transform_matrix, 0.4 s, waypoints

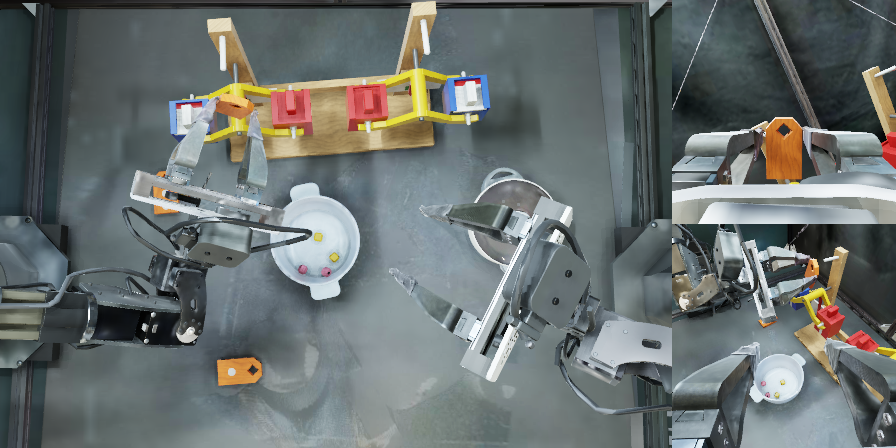R 42 -73 322, 42 84 -34, 89 -45 1, 53. L 180 104 256, 95 -28 16, -20 -89 -41, 33. Camera -2 -9 857, 12 1 -99, 1 -100 -1
right matrix: 0.149 0.895 0.421 0.042 0.309 -0.447 0.840 -0.073 0.939 0.005 -0.344 0.322; gripper: 0.053
left matrix: -0.256 -0.196 0.947 0.180 -0.362 -0.889 -0.282 0.104 0.897 -0.414 0.156 0.256; gripper: 0.033

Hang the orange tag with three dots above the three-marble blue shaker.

right matrix: 0.150 0.895 0.420 0.042 0.310 -0.446 0.840 -0.073 0.939 0.005 -0.344 0.322; gripper: 0.054
left matrix: -0.070 -0.012 0.997 0.190 -0.490 -0.870 -0.045 0.113 0.869 -0.492 0.055 0.258; gripper: 0.000
